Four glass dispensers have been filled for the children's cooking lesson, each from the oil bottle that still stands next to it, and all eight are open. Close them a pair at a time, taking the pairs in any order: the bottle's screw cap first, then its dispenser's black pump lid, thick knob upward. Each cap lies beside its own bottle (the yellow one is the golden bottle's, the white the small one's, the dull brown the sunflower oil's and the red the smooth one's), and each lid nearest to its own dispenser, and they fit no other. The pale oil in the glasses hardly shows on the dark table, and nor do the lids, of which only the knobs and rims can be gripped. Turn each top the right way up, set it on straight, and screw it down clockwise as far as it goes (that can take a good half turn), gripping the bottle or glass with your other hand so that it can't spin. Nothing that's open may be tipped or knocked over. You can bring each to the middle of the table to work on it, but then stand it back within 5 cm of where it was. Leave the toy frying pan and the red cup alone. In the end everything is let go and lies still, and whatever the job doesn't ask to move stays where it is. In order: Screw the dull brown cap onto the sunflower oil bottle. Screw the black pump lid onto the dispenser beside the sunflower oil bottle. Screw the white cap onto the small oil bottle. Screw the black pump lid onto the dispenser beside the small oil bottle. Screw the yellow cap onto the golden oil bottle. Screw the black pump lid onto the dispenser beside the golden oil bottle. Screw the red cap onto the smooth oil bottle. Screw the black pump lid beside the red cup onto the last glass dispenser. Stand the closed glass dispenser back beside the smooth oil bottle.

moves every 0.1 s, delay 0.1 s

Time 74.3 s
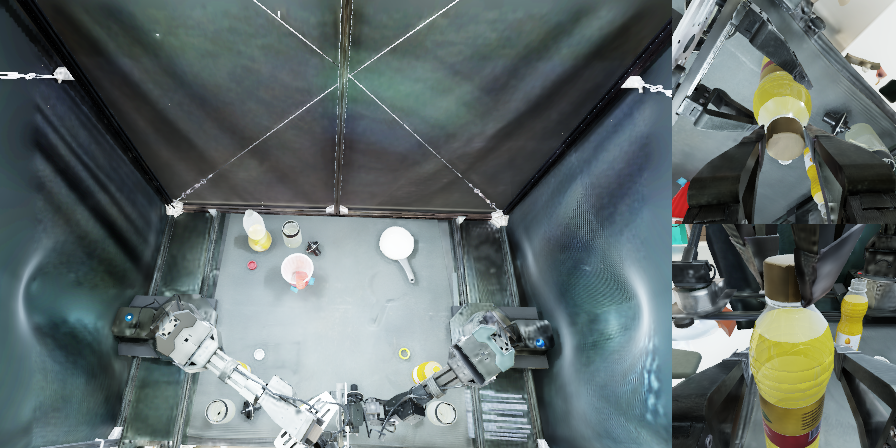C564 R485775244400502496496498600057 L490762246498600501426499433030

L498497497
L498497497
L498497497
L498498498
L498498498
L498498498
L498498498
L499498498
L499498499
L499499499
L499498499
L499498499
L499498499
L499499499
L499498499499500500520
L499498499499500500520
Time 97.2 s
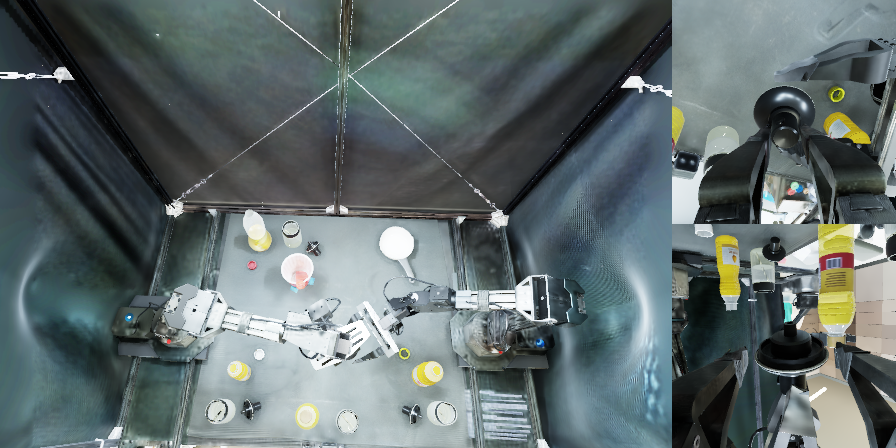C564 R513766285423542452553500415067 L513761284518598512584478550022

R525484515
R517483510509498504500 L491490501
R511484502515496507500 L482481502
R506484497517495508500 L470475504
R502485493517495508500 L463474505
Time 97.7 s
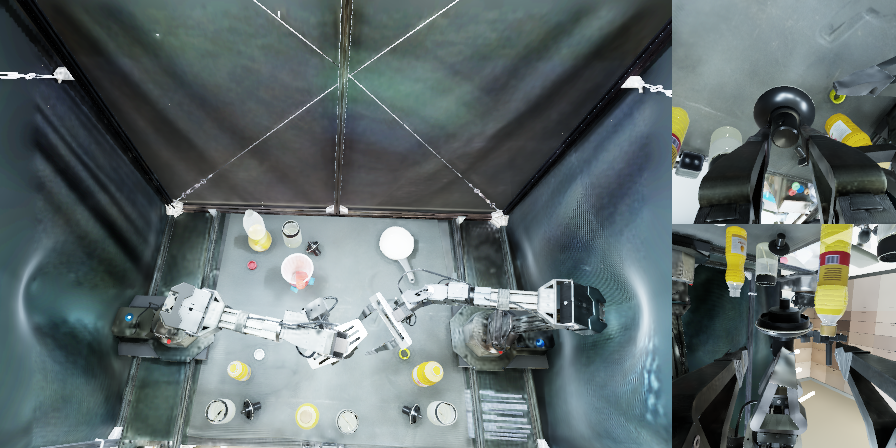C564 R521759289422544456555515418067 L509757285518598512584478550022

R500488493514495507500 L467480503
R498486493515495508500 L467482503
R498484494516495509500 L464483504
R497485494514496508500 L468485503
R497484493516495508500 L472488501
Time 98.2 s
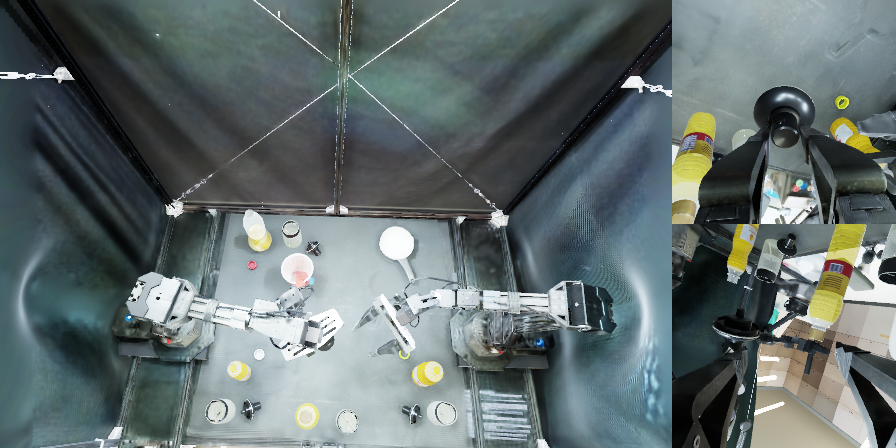C564 R522755287420546460557537427067 L495749289519597512583478551022

R497483493518494510500 L474490499
R498482491520494511500 L482493498
R497482492521494512500 L490498497
R497482491521494512500 L496501496
R497482492521494512500 L497501496
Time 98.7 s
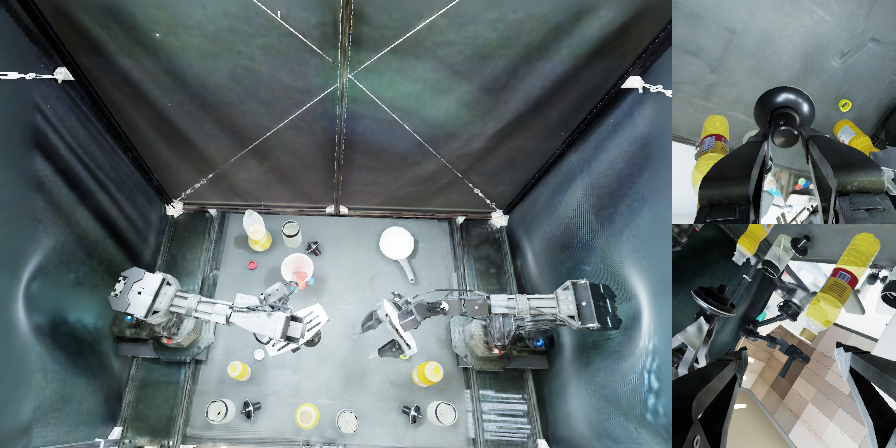C564 R521751285418546466557560443067 L489746289519597512583478551022

R497483492521494512500 L498501496
R498484491522494512500 L498501496
R497485491522494512500 L498501496
R497485491521494513500 L498500498
R497486491521494513500
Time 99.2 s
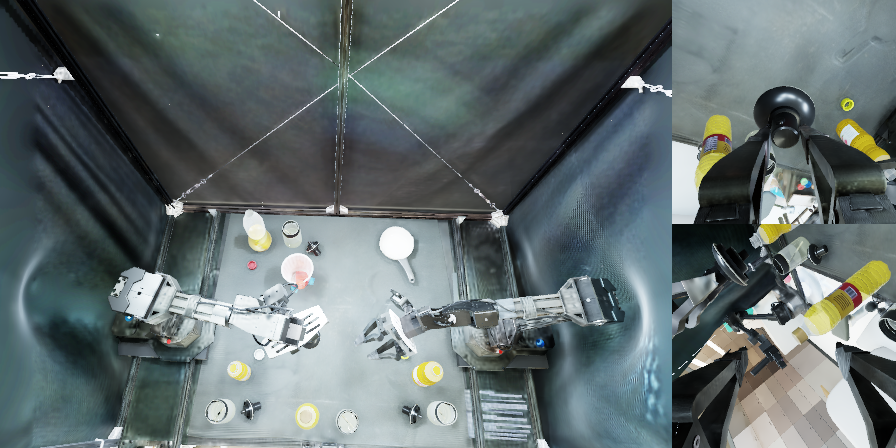C564 R521746282413542473549583473067 L489746288519598512584478550022

R498488492521494512500
R499492491522494512500
R499494491522494512500
R499495491521494512500
R500496491521494512500
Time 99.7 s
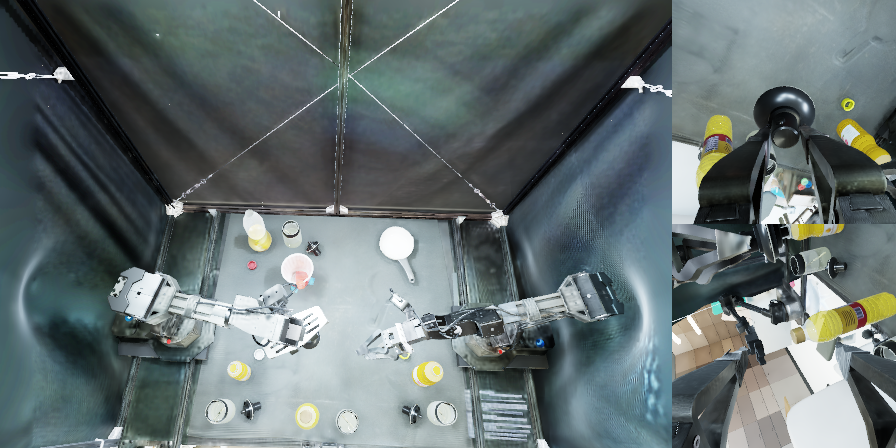C564 R521742278409534477535594504067 L489746288519598512583478550022

R500498491521494512500
R500499490521494512500
R500500490521493512500
R499502490521493511500
R499504489522493511500
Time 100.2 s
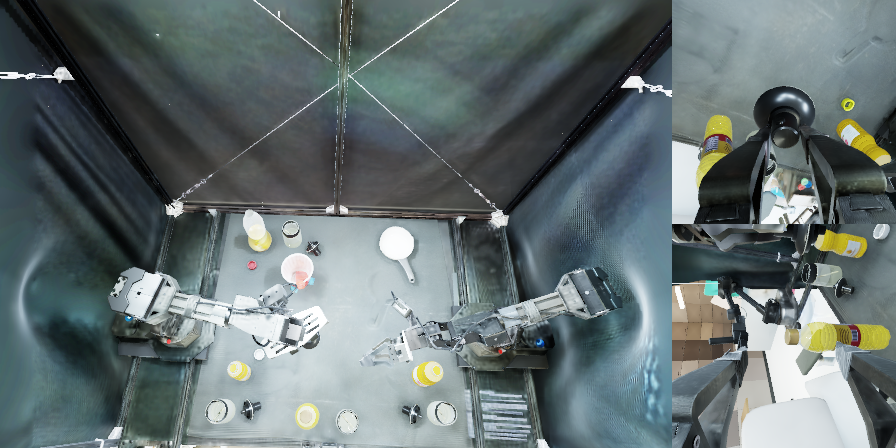C564 R521741276406527479520593531067 L489746288519598512583478550022

R499504488522493512500
R500507488521492511500
R500507488521492511500
R500507489521492511500
R500509487521492511500
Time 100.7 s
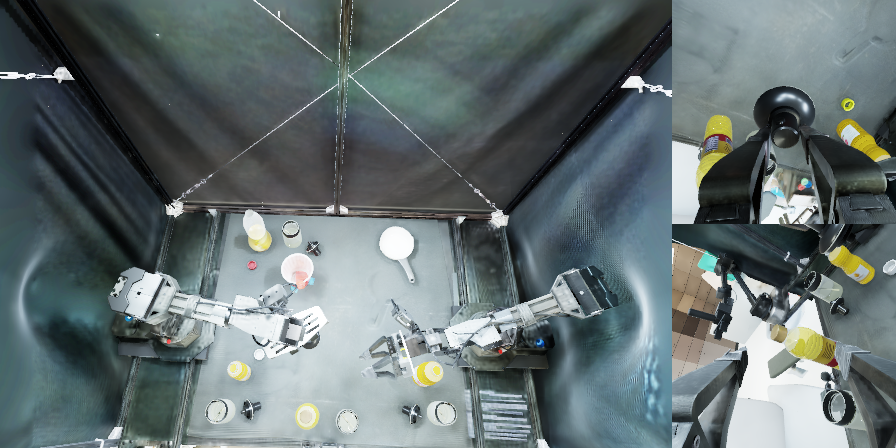C564 R521744273405519477502581559067 L489746288519598512583478550022

R501511487521492511500
R501513486521491511500
R501514486520490511500
R501515486520490511500
R501518488520490510500
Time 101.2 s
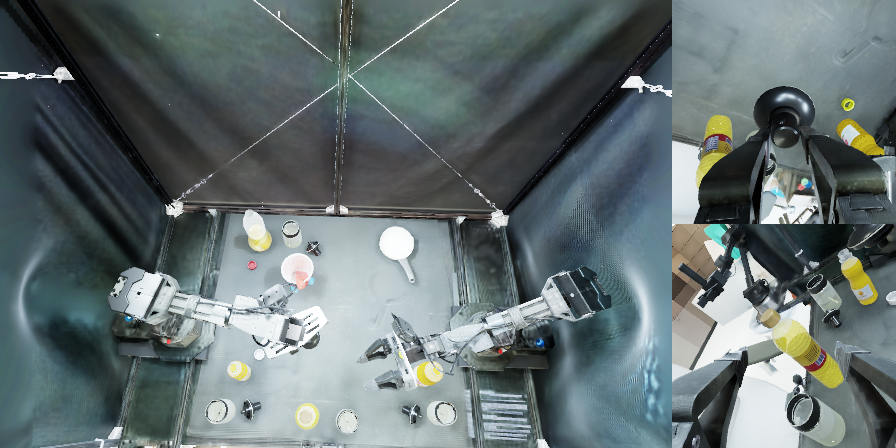C564 R521749268406513470483558580067 L489746288519598512583478550022

R501519489519490510500
R501523490519489509500
R501525489518488509500
R501529488518487508500
R501532488517486508500
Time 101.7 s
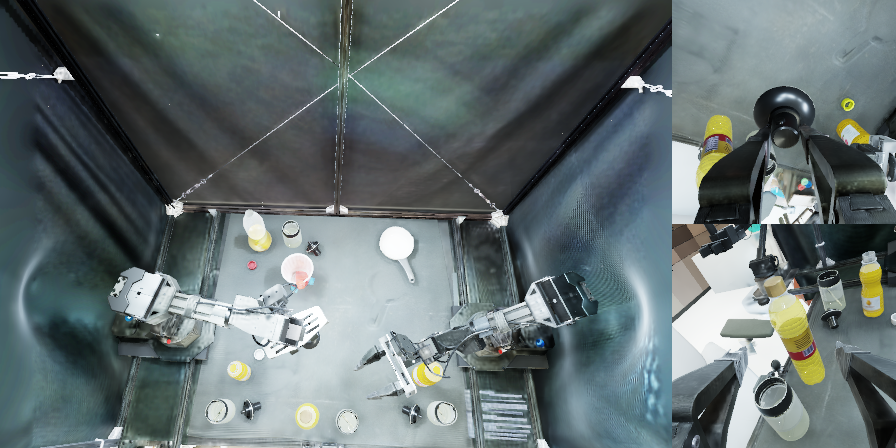C564 R521760262411512457461527588067 L489746288519598512583478550022

R502536487515484507500 L509509497499501502490
R503538487514483506500 L517519492497501505490
R502526492509488504500 L516517493497501504490
R501525491506488504500 L519518493497501505490
R500528489505486504500 L524521493496501506490
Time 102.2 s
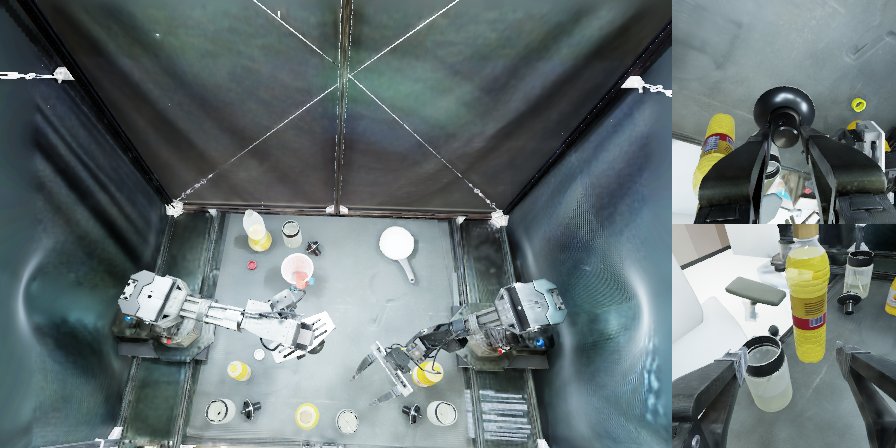C564 R522775258420516443443508582067 L492751286514599510585483550022

R500528490505487504500 L524522492496501506490
R500527491503487504500 L522520493496501505490
R500526491501488503500 L520517493496501504490
R500523492500489503500 L518515495497501504490
R499518494500491503500 L516512497497501503490
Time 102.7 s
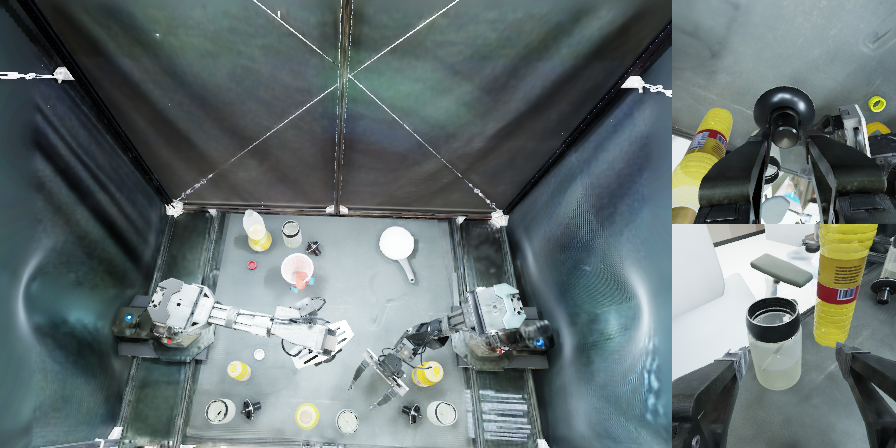C564 R523789254431518429428501570067 L500761282505600505587493550022

R499512495499493502500 L512508497498501502490
R498509495499494502500 L510505499
R497505494499496502500 L509503499498500501490
R497504494499497502500 L508502499
R497503494499497502500 L507502500
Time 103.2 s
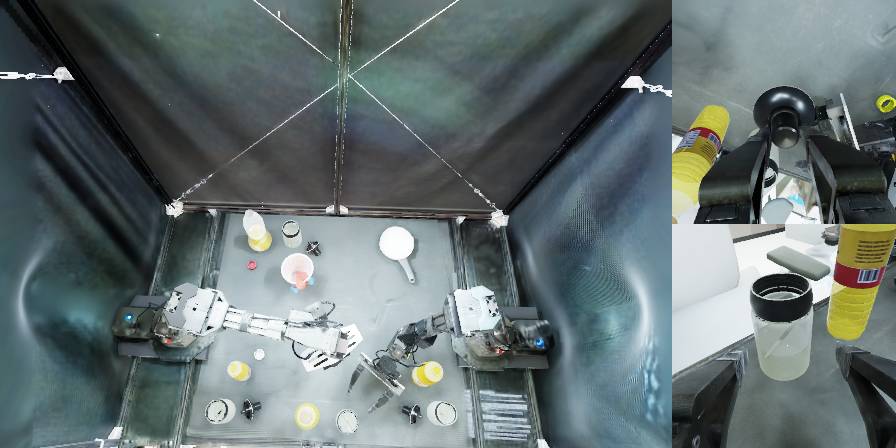C564 R523795252438518424423500563067 L504766280501600503587498549022

R497503493499497502500 L507501500498501500490
R498502493499497501500 L507502499
R498502492499497502500 L508502500499500501490
R500499493499497502500 L506500501
R501498494499497501500 L504498502
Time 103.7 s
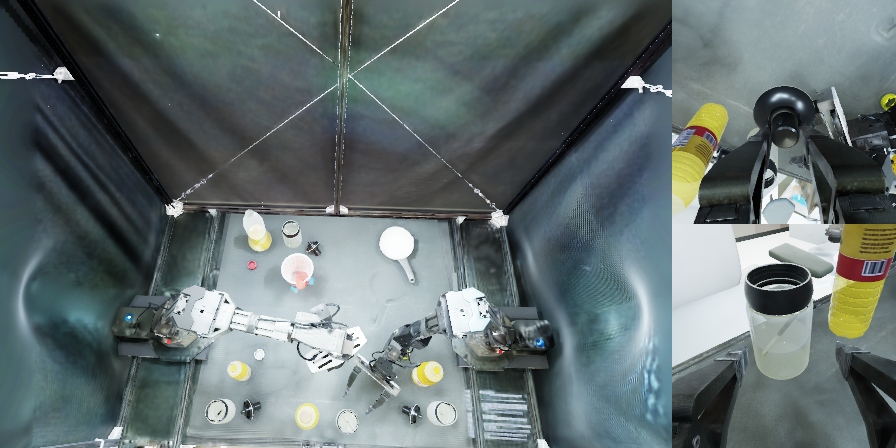C564 R521798251439518423421500562067 L506768279499600502587500549022

R501496494 L503496502
R501496495 L503496502
R501496496 L503497502
R501496496 L503496502
R501496496 L502497502
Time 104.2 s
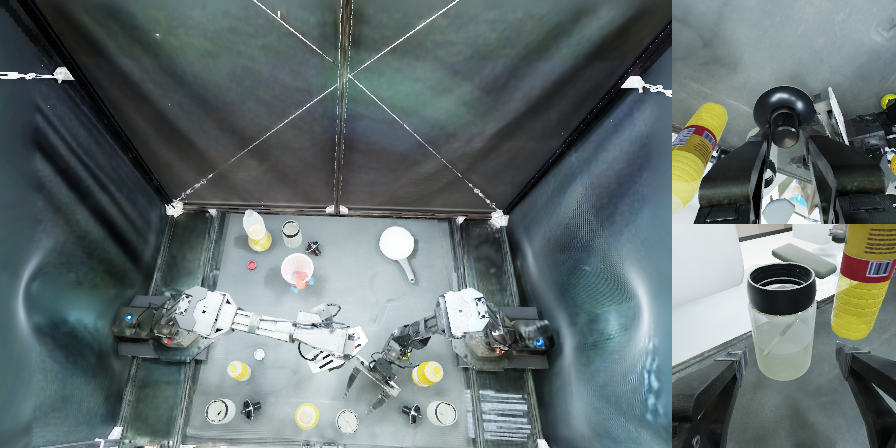C564 R521798250440517422420499560067 L507767279499600502587500549022

R501497497 L501498501
R500497498
R499498500
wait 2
R496500493
R492501485
